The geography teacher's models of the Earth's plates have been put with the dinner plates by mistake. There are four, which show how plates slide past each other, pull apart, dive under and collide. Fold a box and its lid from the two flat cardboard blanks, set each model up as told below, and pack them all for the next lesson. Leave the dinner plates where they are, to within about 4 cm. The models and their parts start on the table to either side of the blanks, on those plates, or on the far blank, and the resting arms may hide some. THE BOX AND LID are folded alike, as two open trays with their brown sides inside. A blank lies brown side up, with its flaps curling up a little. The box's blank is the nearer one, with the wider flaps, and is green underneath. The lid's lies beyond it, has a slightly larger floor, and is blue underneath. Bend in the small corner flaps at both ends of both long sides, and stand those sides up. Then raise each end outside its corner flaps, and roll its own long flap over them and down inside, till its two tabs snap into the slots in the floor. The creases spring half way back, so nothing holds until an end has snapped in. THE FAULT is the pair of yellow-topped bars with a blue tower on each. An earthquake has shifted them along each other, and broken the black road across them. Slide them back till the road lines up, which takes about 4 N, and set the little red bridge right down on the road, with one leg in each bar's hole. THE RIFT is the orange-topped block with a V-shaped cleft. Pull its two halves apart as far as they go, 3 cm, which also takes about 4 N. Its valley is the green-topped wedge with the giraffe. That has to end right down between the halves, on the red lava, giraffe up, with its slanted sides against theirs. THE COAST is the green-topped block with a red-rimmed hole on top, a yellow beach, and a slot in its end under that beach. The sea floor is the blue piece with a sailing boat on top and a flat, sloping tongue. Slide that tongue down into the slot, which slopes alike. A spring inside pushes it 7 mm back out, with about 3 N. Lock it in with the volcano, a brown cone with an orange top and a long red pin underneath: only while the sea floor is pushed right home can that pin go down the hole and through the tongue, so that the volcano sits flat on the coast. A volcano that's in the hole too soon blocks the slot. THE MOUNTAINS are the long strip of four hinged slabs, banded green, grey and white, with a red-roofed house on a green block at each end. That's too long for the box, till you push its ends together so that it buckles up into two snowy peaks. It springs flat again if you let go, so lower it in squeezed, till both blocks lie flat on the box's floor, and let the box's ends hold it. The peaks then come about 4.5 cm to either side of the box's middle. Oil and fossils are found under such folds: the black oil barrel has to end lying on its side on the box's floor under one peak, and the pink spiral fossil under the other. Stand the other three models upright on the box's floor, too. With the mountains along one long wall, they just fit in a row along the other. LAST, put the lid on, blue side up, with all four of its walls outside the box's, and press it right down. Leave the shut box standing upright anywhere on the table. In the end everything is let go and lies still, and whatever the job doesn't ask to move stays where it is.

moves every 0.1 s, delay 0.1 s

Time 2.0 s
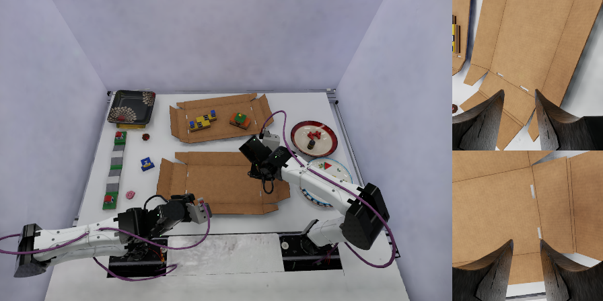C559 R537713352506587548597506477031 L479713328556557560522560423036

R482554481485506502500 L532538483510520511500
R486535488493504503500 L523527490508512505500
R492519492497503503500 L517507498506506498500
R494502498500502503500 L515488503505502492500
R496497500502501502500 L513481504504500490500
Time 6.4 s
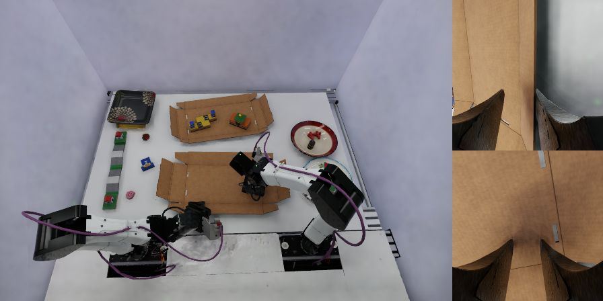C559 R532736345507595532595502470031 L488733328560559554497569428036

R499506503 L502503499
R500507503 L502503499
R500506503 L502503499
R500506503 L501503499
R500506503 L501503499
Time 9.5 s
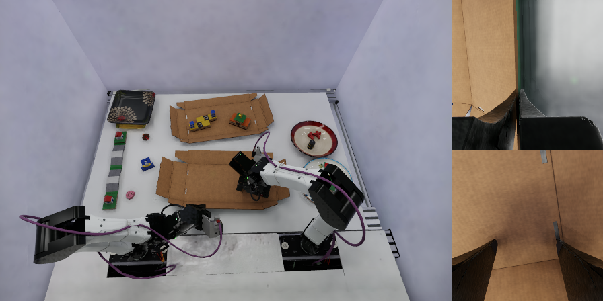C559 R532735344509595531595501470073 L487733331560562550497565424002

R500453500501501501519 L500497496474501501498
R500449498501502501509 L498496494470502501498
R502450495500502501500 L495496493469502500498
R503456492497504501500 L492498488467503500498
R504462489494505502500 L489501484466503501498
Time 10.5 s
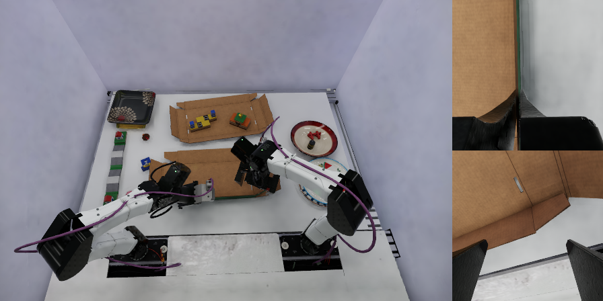C559 R532715340507598517590501456092 L480730335560579512503513401002

R499483484489511507500 L493503475484504501498
R499482487491509507500 L495502477486503501498
R499481489492509507500 L496503478488503501498
R499480490493509507500 L496502478488502501498
R499480490493508506500 L496502479488502501498
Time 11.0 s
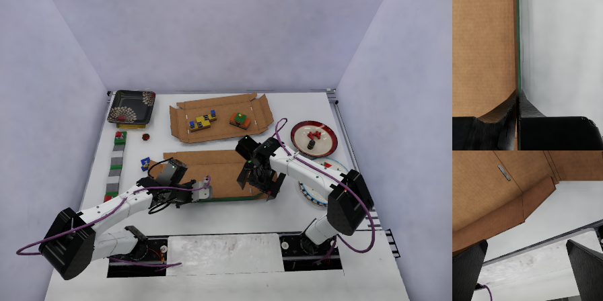C559 R532714335504600505585500447092 L479730334560579508501509400002

R499481492494507506500 L496502479488502501498
R499482495496505505500 L496503479488502501498
R499484497498504504500 L496503479488502502498
R499484498499502503500 L496503479488502502498
R499484499500502503500 L496503479488502502498
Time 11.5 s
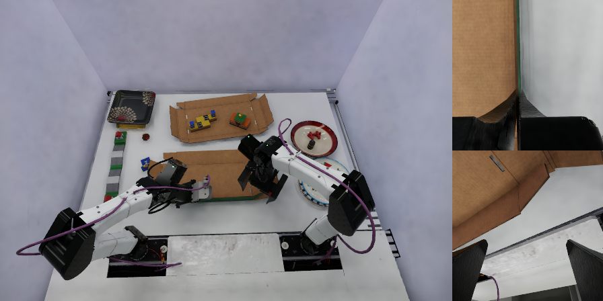C559 R532713333501600499582499443092 L479730334561579508501509400002

R500484500500501503500 L497503479488502502498
R500485500500502503500 L497502479488502502498
R499485500500501503500 L497502480488502501498
R499485500500501503500 L496502480489502501498
R499485500500501503500 L497502480489501501498
R500485501501501503500 L497502480489502501498
R499485500501501503500 L497502480489502501498
R499485500501501503500 L497502480489501501498
R500485501500501503500 L497502480489502501498
R500485501500502503500 L497502480489502501498
R500486501 L497502480489502501498
R500486500 L497502480489502501498
R500486501 L497502480489502501498
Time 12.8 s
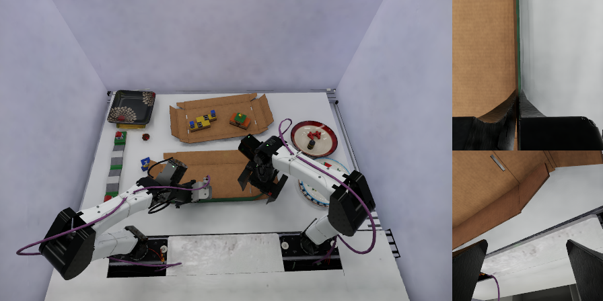C559 R532713333501600499582499442092 L479730333561579507501508400002

R500486501 L497502481489501501498
R500486501 L497502482490501501498
R500486501 L497502482490501502498
R500486500 L497502482490501502498
R500487500 L497502482490501501498
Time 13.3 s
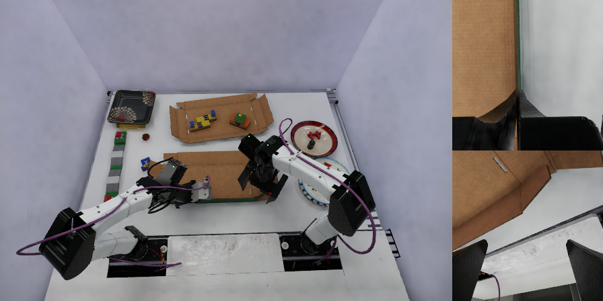C559 R532712334500600499581500442092 L479730333561579506500508400002

R500491499 L496502484490500501498
R500495498 L496502484490500502498
R500496499 L497502483490501502498
R500496500 L497502483490501502498
R500496500 L496502484491500501498
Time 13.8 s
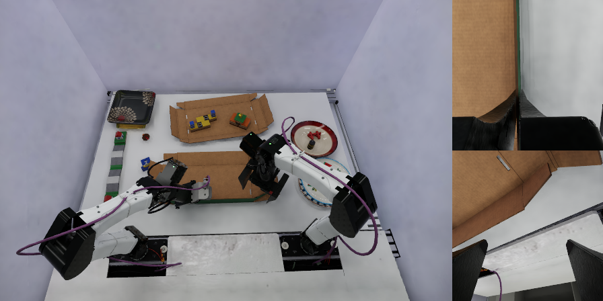C559 R532710333499600500581501442092 L479730333561579506500507400002

R500496500 L496502485491500502498
R500496500 L496502485491500502498
R501509508 L498502491495500501498
R503522516 L499502498499500500498
R504528519 L499502501501500500498
R503541514 L499502501
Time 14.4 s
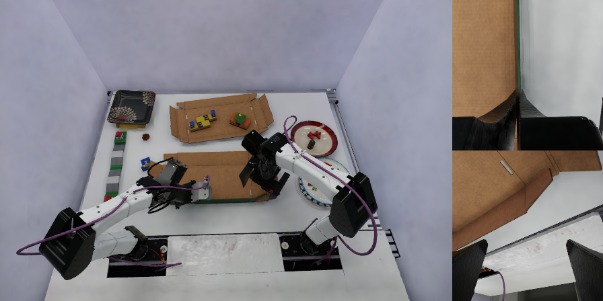C559 R532711337497600501579503439092 L479730333561579505500507400002

R502551506498496498500
R500552504499496498500
R498549507499497499500
R496534518
R495523526
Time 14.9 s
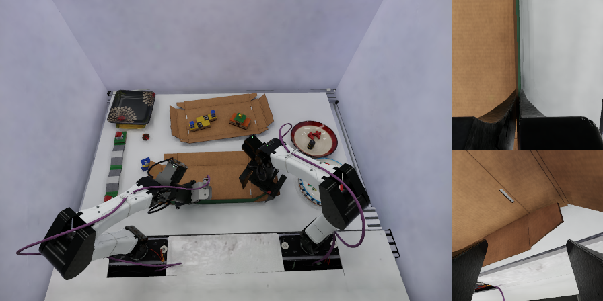C559 R532725340498600499580501440092 L479730333561579506500507400002

R493515530
R487508533502497500500
R479504530502497501500
R475505525502497501500
R488494515500497502500 L499502500
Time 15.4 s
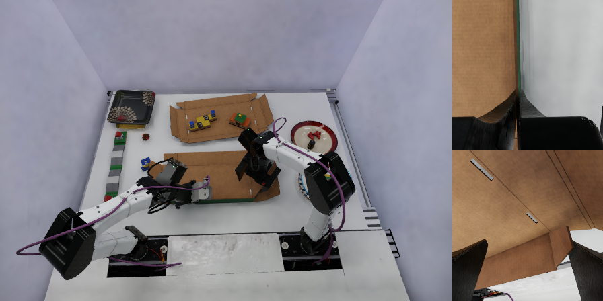C559 R529727350498600500580502439092 L479730333561579506500507400002

R502483506499498503500 L499502499
R512472499498497505500 L499502499
R518464498499498506500 L499502499
R528466502500497507500 L499502499
R534473505500496507500 L499502499
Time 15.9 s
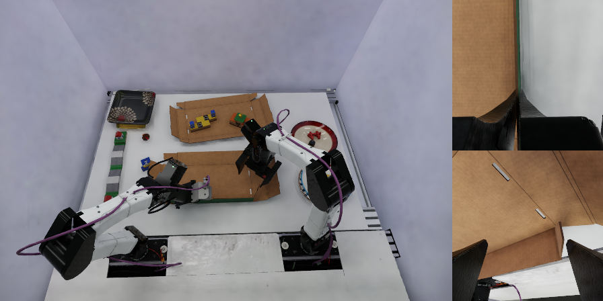C559 R531719354492600500579507439092 L479730333561579506500508400002

R530485503499495505500 L499502499
R532494505498495504500 L499502499
R533498506499494505500 L499502499
R533498507500494505500 L499502499
R536503509500494505500 L499502499
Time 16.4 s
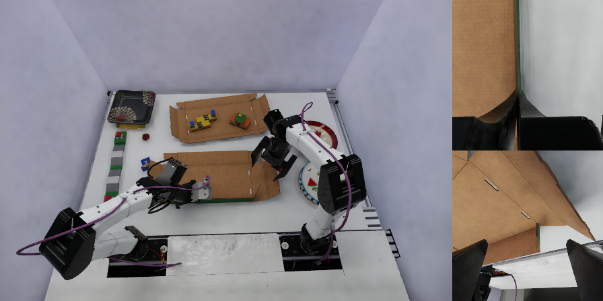C559 R545715359486599499577511437092 L479730333561579506500508400002

R534507508500493505500 L499502499
R522519503500493504500 L499502499
R511531500500493503500 L499502499
R502543497499494501500 L499502499
R497548497498494501500 L499502499
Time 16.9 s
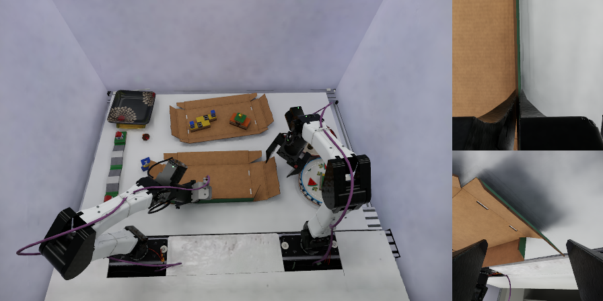C559 R555718361483598500578514439092 L479730333561579506500508400002

R497543500499496501500 L499502499
R497536501500496501500 L499502499
R497529500500497501500 L499502499
R497526499500497501500 L499502498
R488517497499497501500 L499502499
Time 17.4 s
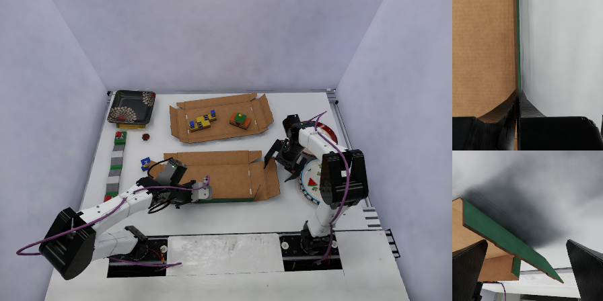C559 R555727362482598500579514440092 L479730333561579506500508400002

R479509494498497501500 L499502499
R470500493498497501500 L499502499
R465494494498498501500 L499502499
R465488498 L499502499
R466485500 L499502499
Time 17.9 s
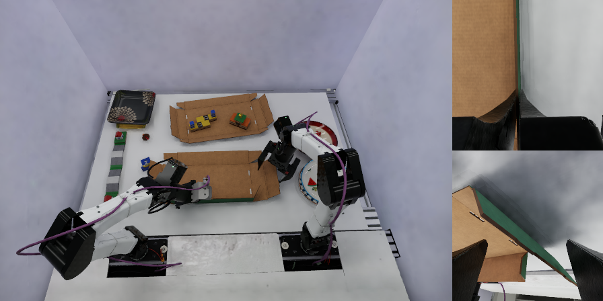C559 R546726361482598500581515443092 L479730333561579506500508400002

R466486499498501500500 L499502499
R466488497498502498500 L499502499
R465492497497502496500 L499502499
R465496496497502494500 L499502499
R466501496497503493500 L499502498
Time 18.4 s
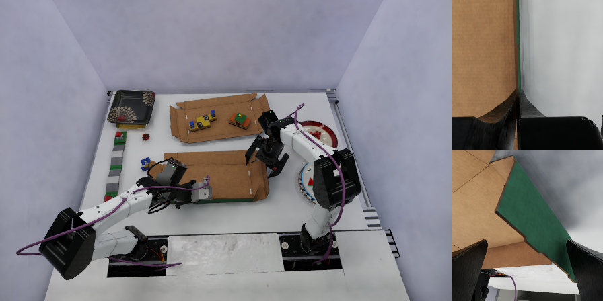C559 R534718361483598501581515443092 L479730333561579506500508400002

R469504496497503492500 L499502499
R478506497497503493500 L499502499
R482510498498503493500 L499502499
R486513498498502493500 L499502498
R486515498498501493500 L499502498
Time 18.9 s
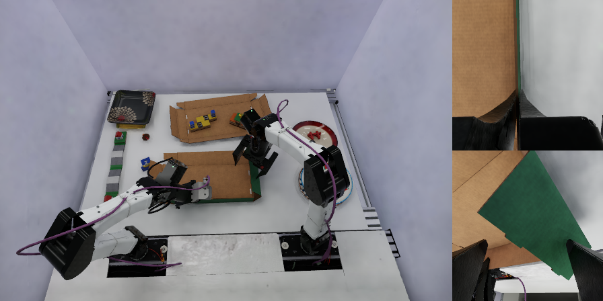C559 R525717360489599501581509442092 L479730333561579506500508400002

R488514498498501494500 L499502499
R490514498499501495500 L499502499
R492514499499501495500 L499502499
R491514499499500494500 L499502499
R489516499499500494500 L499502499
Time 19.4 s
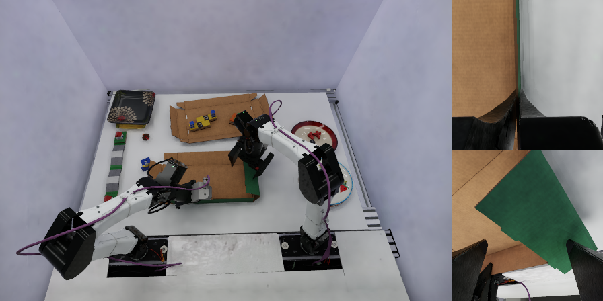C559 R522719360493600501580506441092 L479730333561579506500508400002

R489516499499499494500 L499502499
R492515499500500495500 L499502499
R496513499499500496500 L499502499
R498512499499500496500 L499502499
R498512499499499497500 L499502499
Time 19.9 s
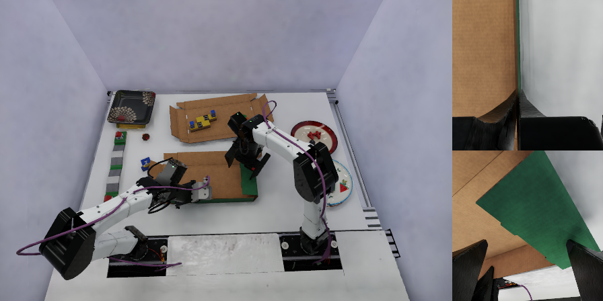C559 R519720360496600501580504441092 L479730333561579506500508400002

R498512499499499497500 L499502499
R498512499499499497500 L499502499
R498512499499499497500 L499502498
R498512499499499497500 L499502498
R498512499499499497500 L499502499
R498511499499499497500 L499502499
R499510500 L499502498
R500507500 L499502498
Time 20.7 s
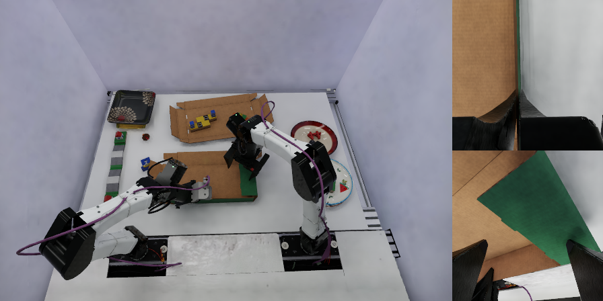C559 R519721360497600500581502441092 L479730333561579506500508400002

R501507500 L499502498
R501507500 L499502499
R511497501 L499502498
R520487502 L499502498
R529477503 L499502498
R537468503 L499502499
R542464512 L499502499
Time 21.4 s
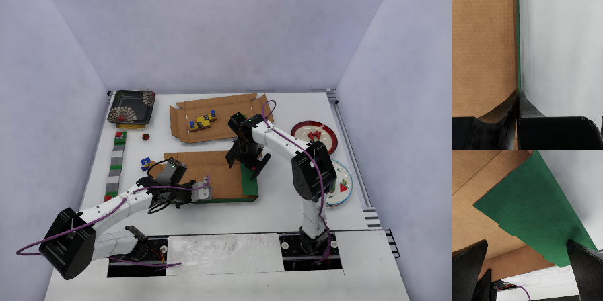C559 R523720361499600497580499440092 L479730333561579506500508400002

R542462518503498500500 L499502499
R531468515504497501500 L499502499
R530477518504497500500 L499502498
R530484520502496500500 L499502498
R531486526502496500500 L499502498
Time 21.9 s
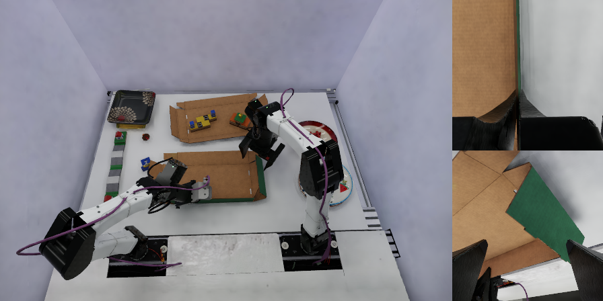C559 R533713368499600498579500439092 L479730333561579506500508400002

R535490532502497500500 L499502499
R536497532 L498502499
R534499528498497499500 L498502499
R533499529499496499500 L499502498
R534500529499496499500 L499502498
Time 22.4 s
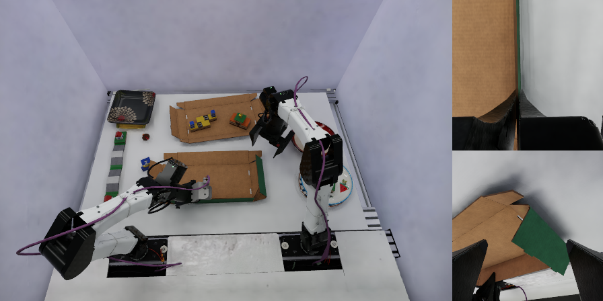C559 R545712383498600501579502439092 L479730333561579506500508400002

R527500520499496499500 L499502499
R520509511499497499500 L499502499
R513519503499497499500 L499502499
R508527500499497500500 L499502498
R507537499 L499502498
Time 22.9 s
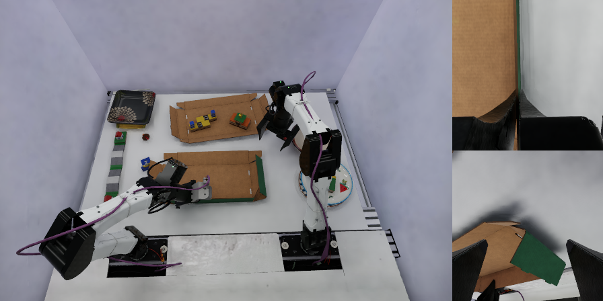C559 R551715389498600500580502440092 L479730333561579506500508400002

R506541501 L499502498
R505542503 L498502499
R504535504 L498502499
R504528504 L499502499
R504521504503499500500 L499502498
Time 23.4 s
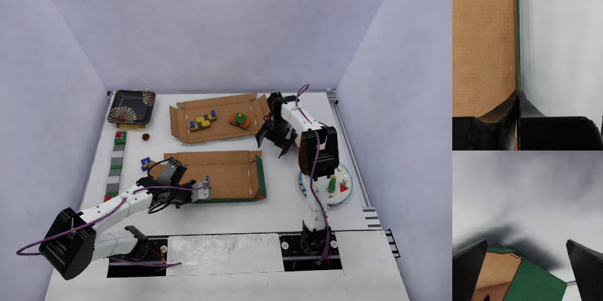C559 R552729388499600498580500440092 L479730333561579506500508400002

R504518503 L499502499
R503509495 L499502498
R501502488 L499502499
R499495482 L499502498
R496487480 L499502499
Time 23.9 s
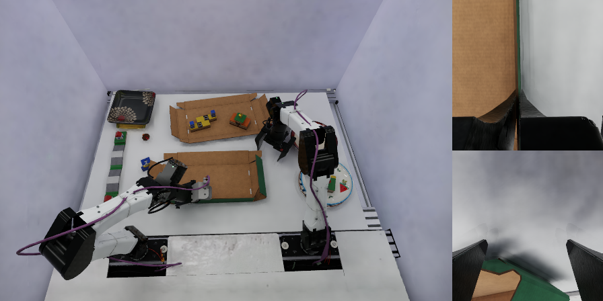C559 R552735386499600497580499441092 L479730333561579506500508400002

R492479483503499501500 L499502499
R489473485505500501500 L499502499
R487475485504500501500 L499502499
R487480485 L499502498
R488484486 L499502499
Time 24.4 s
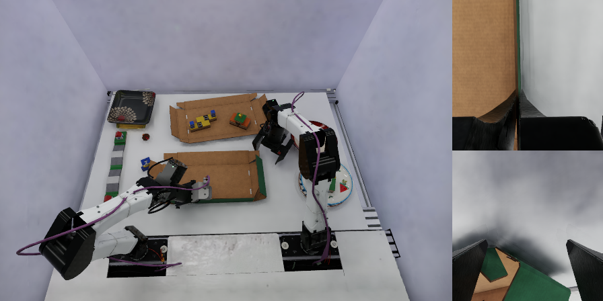C559 R547731383499600500581501441092 L479730333561579506500508400002

R493487488 L499502498
R495487488 L499502499
R495486488 L499502499
R494486487 L498502499
R492485487 L499502499
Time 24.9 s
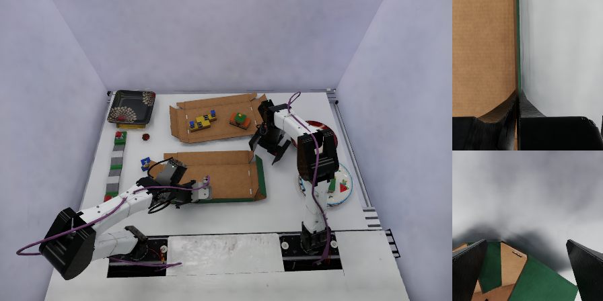C559 R544731381499600500580501440092 L479730333561579506500508400002

R492484487 L499502498
R495484489 L499502498
R498484491 L499502498
R500484492 L498502499
R501484493 L498502499
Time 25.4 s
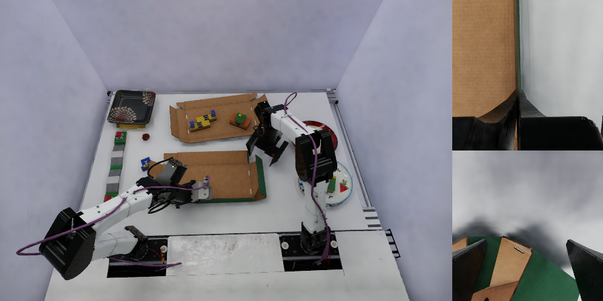C559 R542731380500600498581499441092 L479730333561579506500508400002

R501484494 L499502499
R500484494 L499502498
R500484494 L499502498
R500484494 L499502499
R500484494 L498502499
R500484494 L498502499
R500486495 L499502498
R501490495 L499502498
R501493495 L499502498
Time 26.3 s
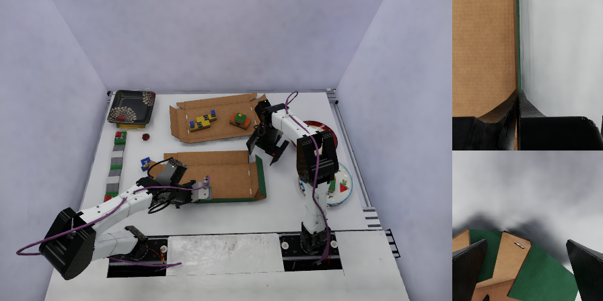C559 R542728380499600500580501441092 L479730333561579506500508400002

R501493495 L498502499
R501493495 L498502499
R501493495 L499502499
R501493495 L499502498
R501493495 L499502498
R501494495 L499502499
R500495496 L498502499
R500498498 L498502499
R500501498 L499502498
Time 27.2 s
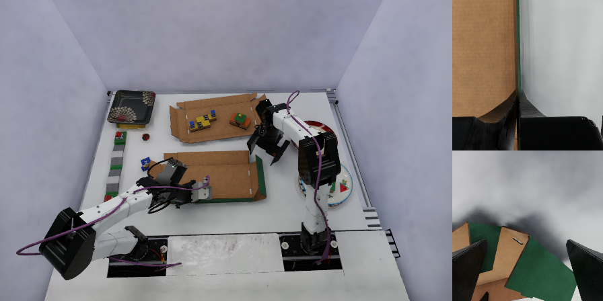C559 R542726379499600501580501441092 L479730333561579506500508400002

R499502499 L499502498
R499502499 L499502499
R499502499 L498502499
R507496508500499502500 L499502499
R514492518501498503500 L499502498
R509491531501495502500 L499502498
R502492544501493501500 L499502499
R491506541498491499500 L498502499
R486522527493490496500 L498502499
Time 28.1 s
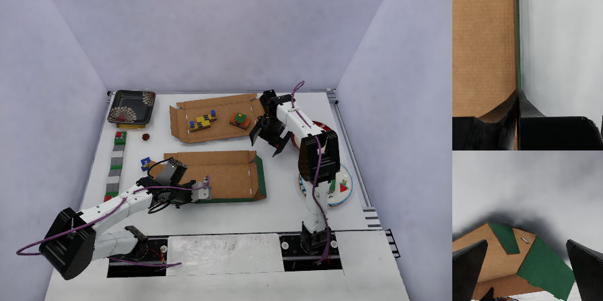C559 R543720391496600507582507444092 L479730333561579506500508400002

R485532506489491494500 L499502499
R484531497489492494500 L499502498
R487526495492493494500 L499502498
R492522496493495495500 L499502499
R497520497495497495500 L499502499
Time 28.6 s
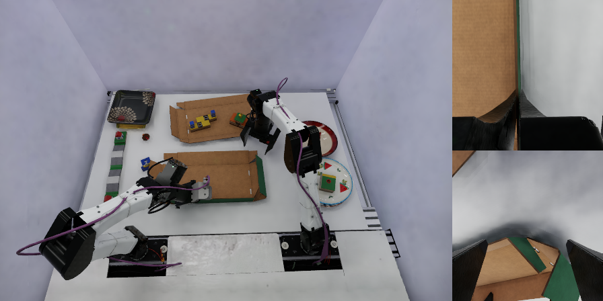C559 R536728390501600496587497451092 L479730333561579506500508400002

R499519498495498495500 L498502499
R500518499496499496500 L499502498
R501518498496499496500 L499502498
R502518497496499496500 L499502498
R503517495496500496500 L499502499
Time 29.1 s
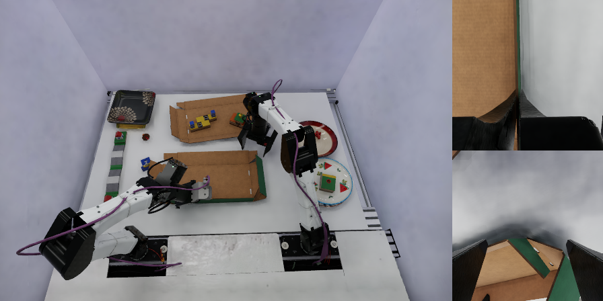C559 R535729389503600493588494453092 L479730333561579506500508400002

R503518493495500496500 L498502499
R503518493495500496500 L498502499
R504518494495500497500 L499502498
R504517494495500497500 L499502498
R504517494495500497500 L499502498
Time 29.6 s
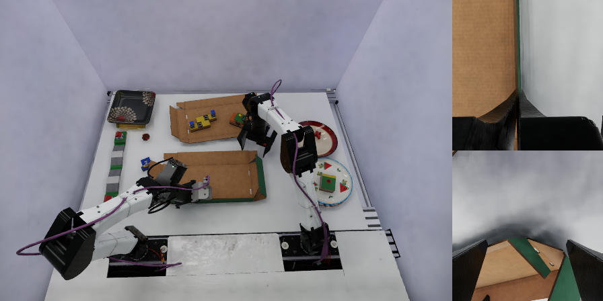C559 R535730389503600493588494453092 L479730333561579506500508400002

R504517494495500497500 L498502499
R504517494495500497500 L498502499
R504517494495500497500 L499502499
R504516494495499497500 L499502499
R504516493495499497500 L499502498
R504515494495499497500 L499502499
R504515494495499497500 L499502499
R504514493495499497500 L498502499
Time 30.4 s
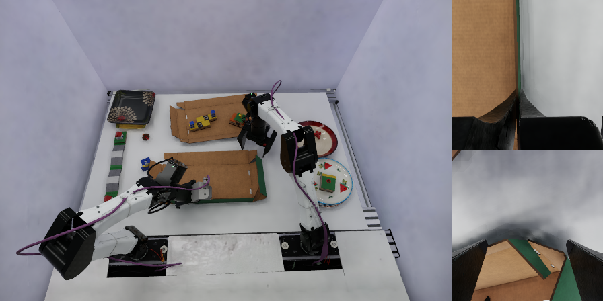C559 R535730389503600493588494452092 L479730333561579506500508400002

R504515493494499497500 L499502499
R504515493494499497500 L499502498
R504514493495499497500 L499502499
R504514493495499497500 L499502498
R504514493494499497500 L498502499
R504514493494499497500 L499502499
R504514493494499497500 L499502499
R504514493494499497500 L499502498
R504514493495499497500 L499502498
R503512493495499497500 L499502499
R502507492495499498500 L498502499
R502503492495499499500 L498502500
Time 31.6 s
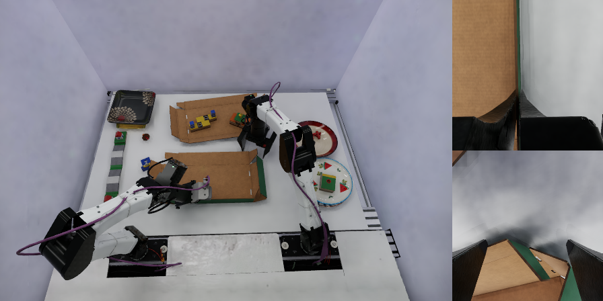C559 R535733389506600493587492452092 L479730333562579506500508400002

R501502492496499500500 L498502499
R501501492496499500500 L498502499
R501495489496498502500 L498502499
R501490487496497504500 L498502499
R501487483498496507500 L498502499
R501483479499495510500 L498502499
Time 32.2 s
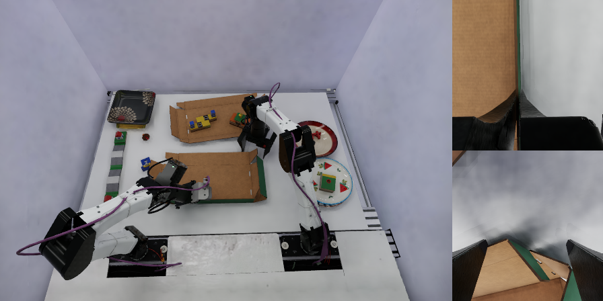C559 R536735389506599492587491452092 L479730333562578505499508400002

R500479475501495514500 L498502500
R496476475503495519500 L497502502499497502498
R492478474504495520500 L497502503500496502498
R488481474504495521500 L497502505500495503498
R485484473502494519500 L496502506501495503498
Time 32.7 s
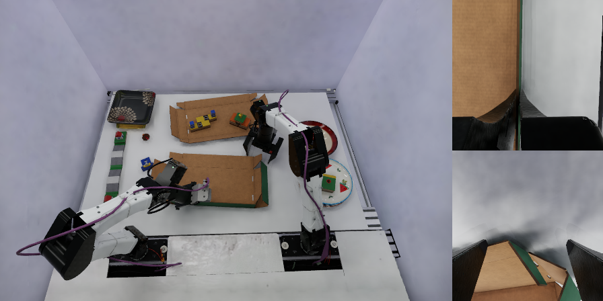C559 R540734383499600497588500452092 L480730331563577502496506400003

R484488470500494517500 L496502506501495503498
R485491478502495513500 L496502504500495503498
R485490491507497511500 L496502502499496503498
R482486503510498509500 L495502501499496503498
R478484509510499508500 L495502501498496503498
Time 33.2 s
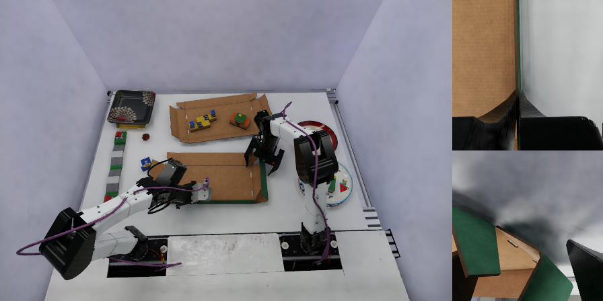C559 R539735369488599489589506455092 L480730332563578505497508400002

R476484513509500506500 L495502501498496503498
R475484513508500505500 L495502500498496503498
R476482514507501503500 L495502500498496503498
R476480516506502501500 L495502500498496503498
R474481517505502499500 L495502501498496503498
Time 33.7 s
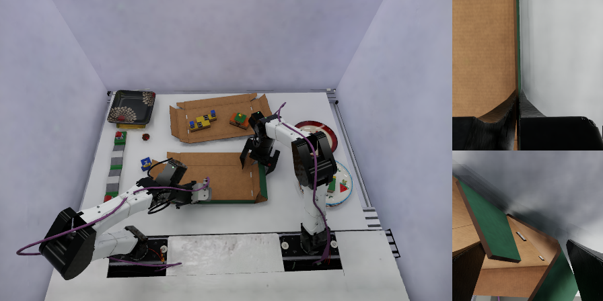C559 R534733368489599491590506458092 L480730333563578505498508400002

R474485515503503498500 L496502500498497503498
R476489512501503496500 L496502500499498503498
R478491510501503496500 L496502499499498503498
R482492510502503499500 L496502499499498503498
R482492510503503500500 L496502499499498503498
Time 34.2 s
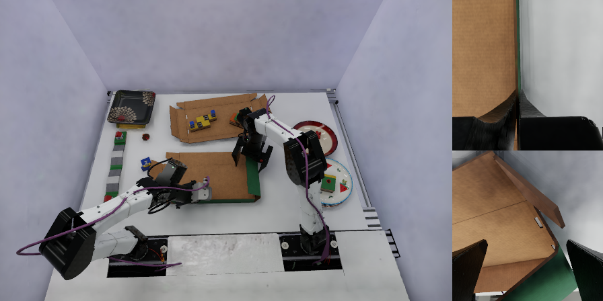C559 R527730370497599488591498459092 L480730333563578506499508400002

R483493510503504500500 L496502500499498503498
R483493511503503500500 L495502500499498503498
R482493510503503500500 L495502500499498503498
R482493510503502501500 L496502499499498503498
R482493510503503501500 L496502499499498503498
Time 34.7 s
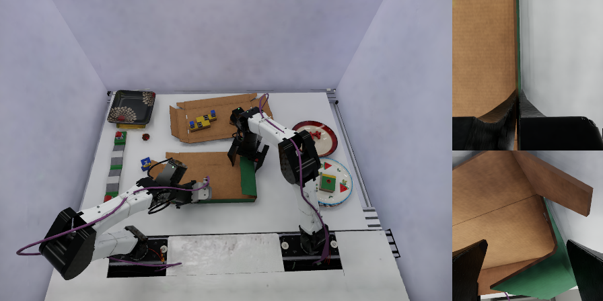C559 R524730370501599487591493458092 L480730333563578506499508400002

R483493509503502502500 L496502499499498503498
R486493509503503503500 L495501500499498503498
R487493508503503504500 L495502499499499503498
R487493508503503504500 L495502499499499503498
R487493508503502505500 L496502499499499503498
